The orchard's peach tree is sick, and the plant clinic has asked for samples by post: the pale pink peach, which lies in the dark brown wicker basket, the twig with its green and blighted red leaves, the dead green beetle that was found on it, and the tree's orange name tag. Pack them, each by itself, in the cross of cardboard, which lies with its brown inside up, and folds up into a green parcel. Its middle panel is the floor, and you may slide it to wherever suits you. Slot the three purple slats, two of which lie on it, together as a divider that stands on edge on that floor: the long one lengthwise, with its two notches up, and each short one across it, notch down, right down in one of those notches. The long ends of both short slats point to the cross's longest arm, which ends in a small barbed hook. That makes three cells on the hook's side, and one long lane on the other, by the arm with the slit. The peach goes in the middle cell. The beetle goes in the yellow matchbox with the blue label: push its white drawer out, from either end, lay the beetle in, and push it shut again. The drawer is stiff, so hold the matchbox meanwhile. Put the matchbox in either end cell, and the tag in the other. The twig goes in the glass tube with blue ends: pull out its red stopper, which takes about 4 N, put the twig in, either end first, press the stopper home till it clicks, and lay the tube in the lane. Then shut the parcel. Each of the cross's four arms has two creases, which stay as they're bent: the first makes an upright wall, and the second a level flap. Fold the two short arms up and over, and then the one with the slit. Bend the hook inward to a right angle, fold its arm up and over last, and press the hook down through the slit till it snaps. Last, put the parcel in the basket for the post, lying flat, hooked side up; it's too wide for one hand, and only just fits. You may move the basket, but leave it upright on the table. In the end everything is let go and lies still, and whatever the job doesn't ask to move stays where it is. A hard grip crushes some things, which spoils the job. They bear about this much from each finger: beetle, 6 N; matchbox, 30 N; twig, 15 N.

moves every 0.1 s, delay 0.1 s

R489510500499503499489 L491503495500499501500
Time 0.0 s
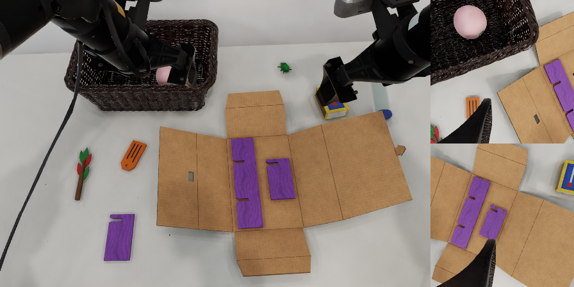C560 R544604330477595522591513538100 L475603339528592528592484463100

R477520500498506498489 L482506490500497502500
R473524502497508497495 L478505488501496502500
R473526504498509496488 L475502490502496502500
R472526504498509496488 L474501490503496502500
R474523505499508496494 L476501491503496502500
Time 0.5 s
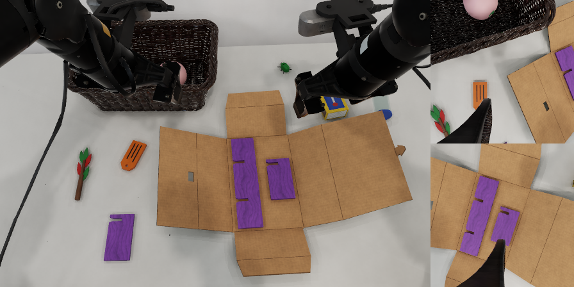C560 R534613329482597518595512530081 L469607334524593527593485467100

R472523505499509496493 L485498495503497502500
R470522506500509496493 L493496500503499501500
R471520507500508497500 L497494503503500500500
R470521507500508497488 L498494503503500499500
R470520507500508497488 L498494503503499499500
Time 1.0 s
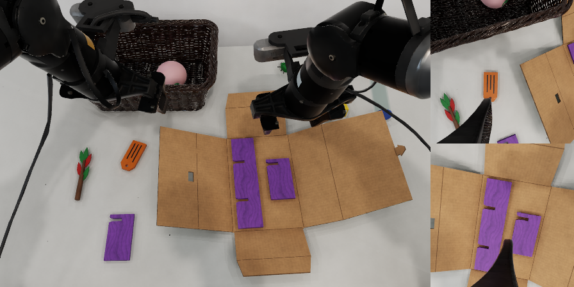C560 R523625329491598515598507518068 L464609331521594527594488469100

R472519507500508497495 L499495502
R480511506501506498500 L500496502
R484508505501504499494 L500498501
R486507504500503499494
R487507504500503498500
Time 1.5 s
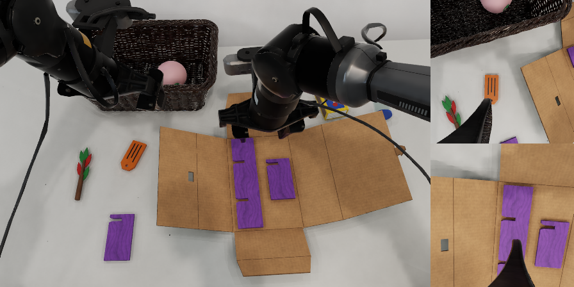C560 R513633330495599513599504509056 L464607332522593530594488469100

R489507504500503498500
R491505503500503498500
R493503503
R494502502501502498500
R495502502
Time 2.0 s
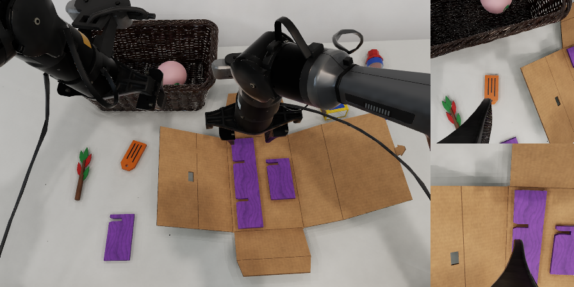C560 R508637331497599512600502505054 L464607332522593530594488469100

R494503503501501498500
R496501503
R498499503
R500498503
R500497503
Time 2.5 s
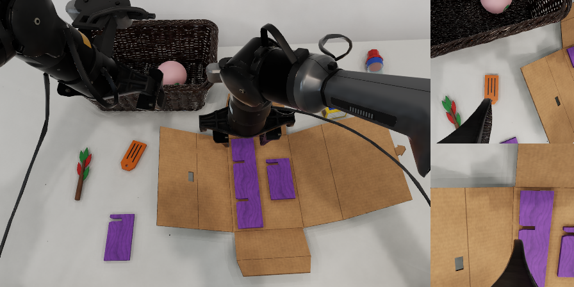C560 R507639330498599512600501503054 L464607332522593530594488469100

R500497503
R500497502
hold
hold
hold
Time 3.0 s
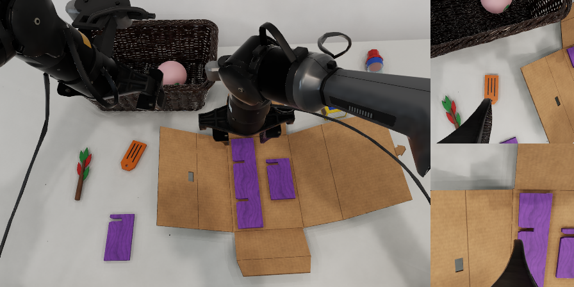C560 R507638331499599513600500504054 L464607332522593530594488469100

hold
R500515502
R501527504
R501533505
R501532505
R501527505500501501500
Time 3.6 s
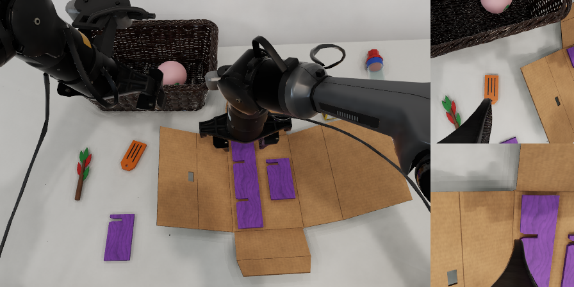C560 R506645331500599512600499504054 L464607332522593530594488469100

R501522505
R502518504
R503515504
R503514504
R503513503
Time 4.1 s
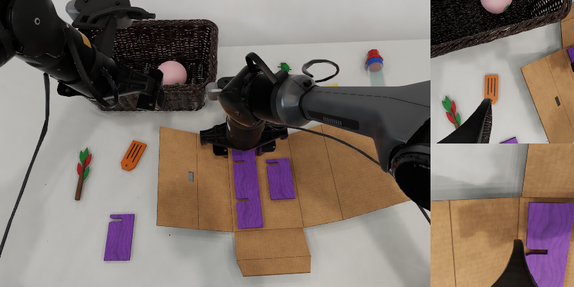C560 R506652332500599512600500504054 L464607332522593530594488469100

R503512503
R503512503
R503511503
R503509502
R503506502
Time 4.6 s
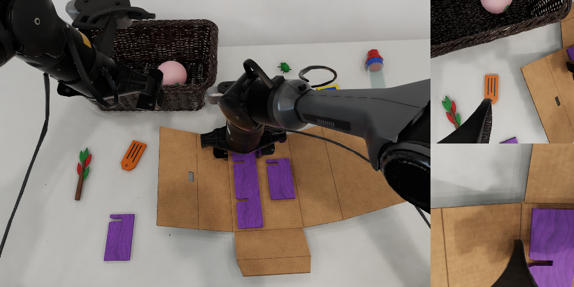C560 R506656333500599512600500504054 L464607332522593530594488469100

R503504501
R503503501
R503504501
R503504501
R503503501
R502503501
R502502500
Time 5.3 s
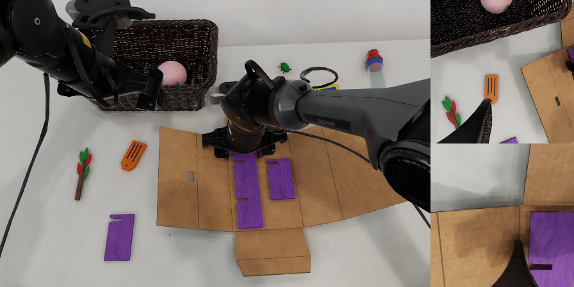C560 R506657334499599513600500503054 L464607332522593530594488469100

R501502499
R501502499
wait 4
R501501499499500499495
R501501499499500499495
R500501499500500500495
hold
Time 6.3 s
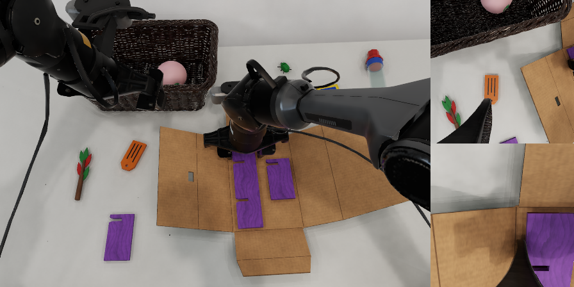C560 R507657334500599513600500503049 L464607332522593530594488469100

R498501499
R498501499
R498501499
R498501499
R498501499500500500495
R498501499500500500495
R497501499500500501490
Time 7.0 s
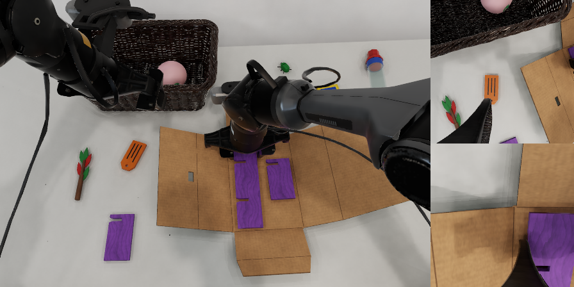C560 R508657334500599513600499503045 L464607332522593530594488469100

R497501499499500501490
R497501499499500501490
R497500499500500501505
R497500499
R497500499
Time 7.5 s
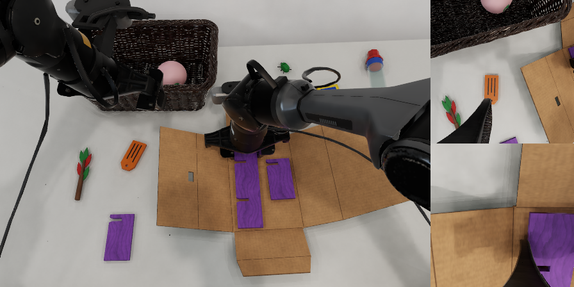C560 R508657334500599513600499503044 L464607332522593530594488469100

R498500500
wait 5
R499483500 L515485496498497493480
R499466500 L530470491497494485480
R498452502500501507500 L542459488495491479473
R498438505501500512500 L548454485494491477482
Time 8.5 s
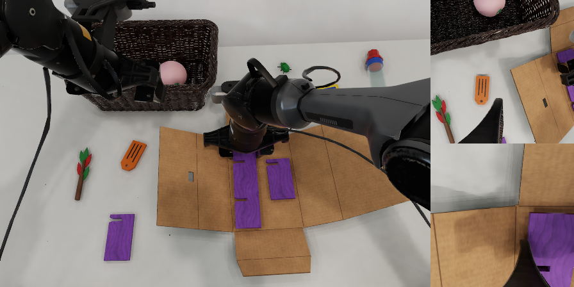C560 R507655333499599512600501502044 L468602331528591530594480474076

R497432508502500519500 L549454484494491476474
R499432510503500522500 L548455483493491476481
R500434509503500523500 L548454483493491476474
R500435508503500523500 L548454483493491476482
R499437507503500523500 L532468488495494484492
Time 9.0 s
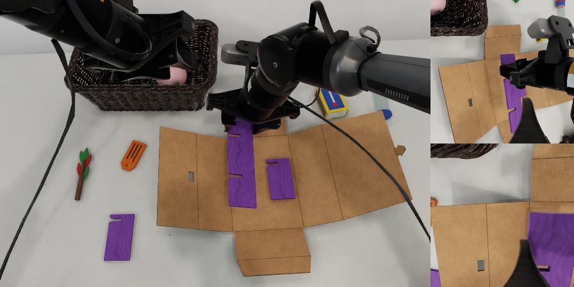C560 R504633336473596512596527500044 L487585326552580530585449489031

R499439507503500522500 L517483493497497491500
R500451504503499516500 L507493497499500497500
R500452502503499516500 L505496498
R500448501503498517500 L504496498
R501453500503498515500 L504496498
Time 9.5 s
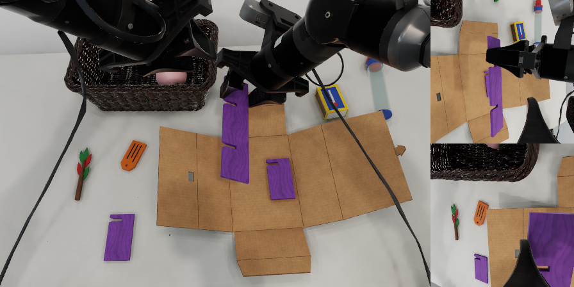C560 R503617340448584515585552497044 L492579324558576530580441495027

R500452500503498515500 L503497499
R499452499503498515500 L502498499
R500451499503498515500
R500459498504497511500
R500462497504497509500 L500502499
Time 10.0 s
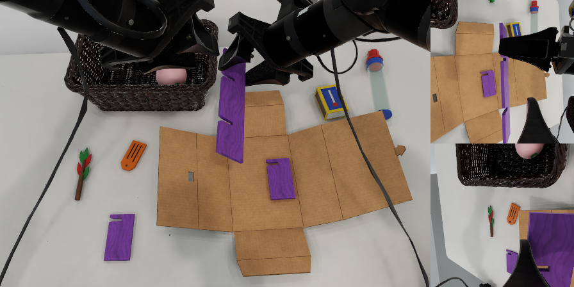C560 R502604342433572516573568495044 L493578324559575531580440495027

R500464497504497508500
R501464497504497508500
R501466496504497508500
R501468496504497507500
R501469495504497506500
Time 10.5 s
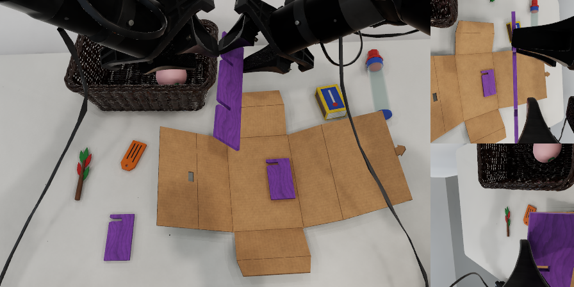C560 R501598343426565517566575495044 L493578324559575530580440495027

R501470495505497506500
R501469495505497506500
R501471494505496505500
R501475494504496503500
R502477493504496502500
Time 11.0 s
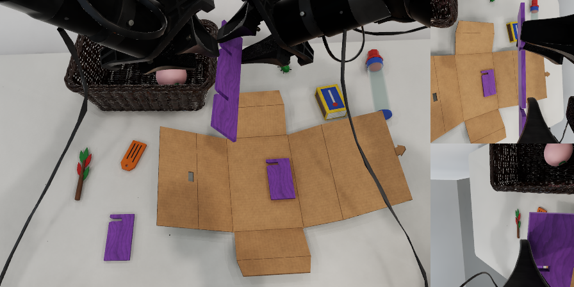C560 R501595344423561518561579495044 L493578324559575530580440495027

R502478493504497502500
R502480493504497501500
R502480494504497501500
R501484495503497501500
R501490497502498500500
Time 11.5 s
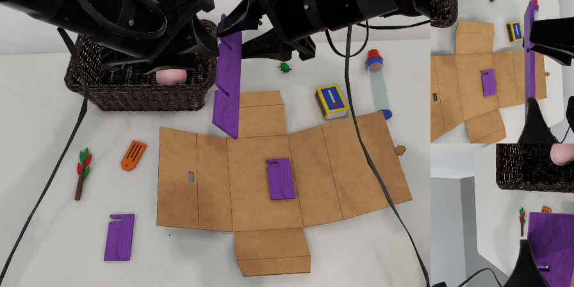C560 R501591343421559518560580497044 L493578324559575530580440495027

R501496498
hold
hold
hold
hold
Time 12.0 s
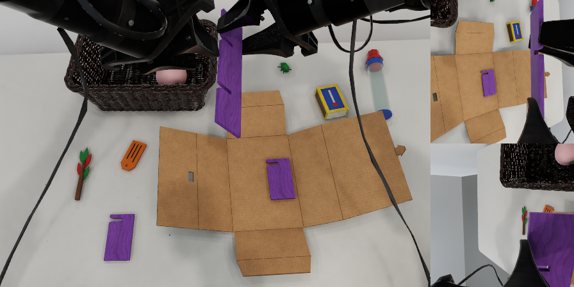C560 R501589342421559517559580499044 L493578324559575530580440495027

hold
L505506503
L510511505
L512514507
L508509507
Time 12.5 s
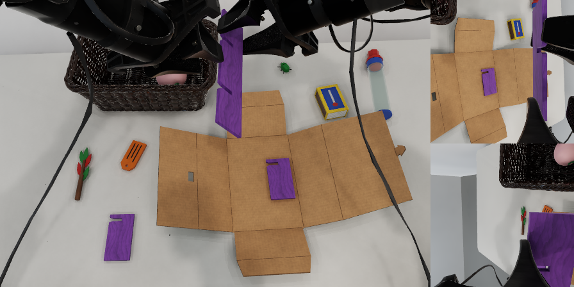C560 R501589342421559517560580499044 L495581324559576529580440495027

L506506507
L506504507
L507505507501499499500
L506505507
L506505507
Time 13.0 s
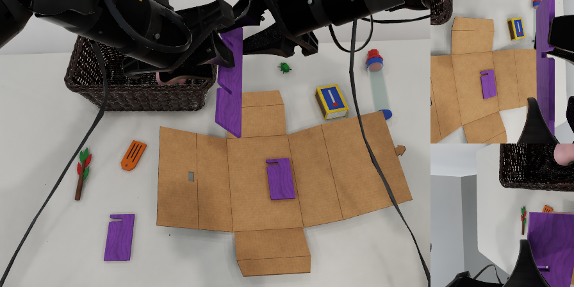C560 R501589342421559517560580499044 L498585325559576528580440494027

L506504506500499500500
L506504506
L504501505
L502497505
L501494505502498499500
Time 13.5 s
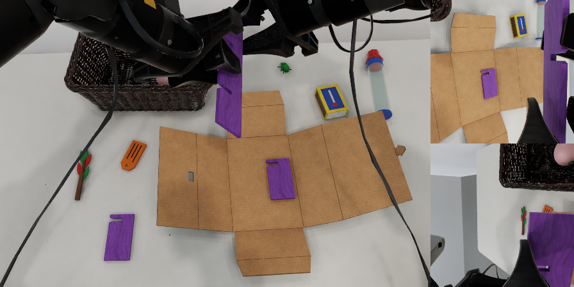C560 R501589342421559517560580499044 L499588326558577526581441495027

L500494505502498499500
L500495505
L500497504
L499498502
hold
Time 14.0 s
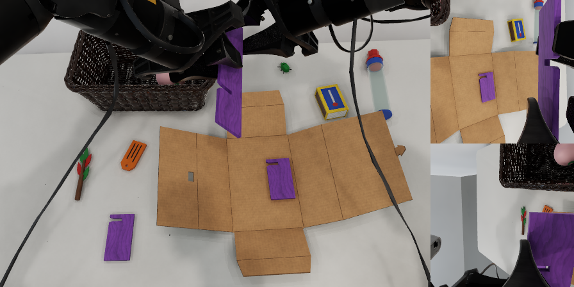C560 R501589342421559517560580499044 L500586327558576528580440496027

hold
L500500500500500500473
L500500500500500500473
L500500500500500500489
hold
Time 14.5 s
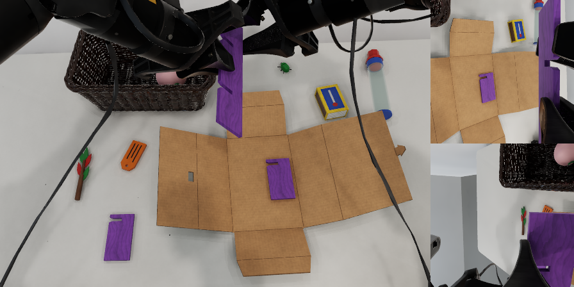C560 R501589342421559517560580499044 L500586327558576529580440496005

hold
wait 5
R500500500500500500514
R500500500500500500513
R500500500500500500507
hold
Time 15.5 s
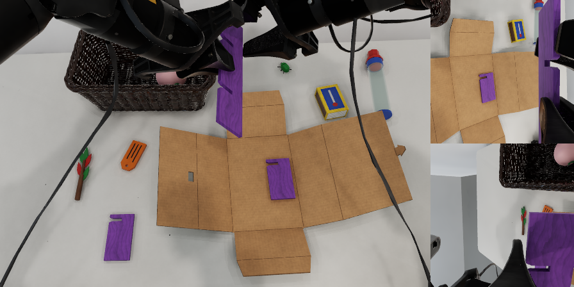C560 R501589342421559517560580499056 L500586327558576529580440496005

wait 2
R512492497
R524483494
R529480493
R520487494 L494509489500500504497
R509495497 L487517478500499509497
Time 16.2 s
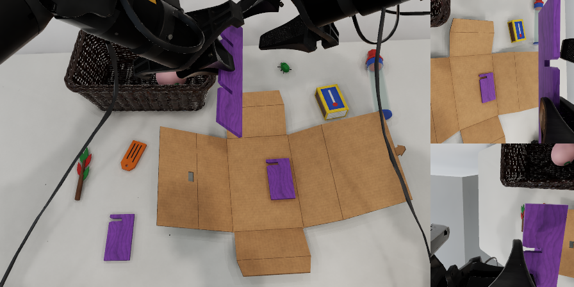C560 R508584341421558517559581499056 L500587327558576529580441496005

R503499499 L482523469499498512497
L487515477500498509497
L489518480500498509497
L490525479500498511497
L489531475500498514497
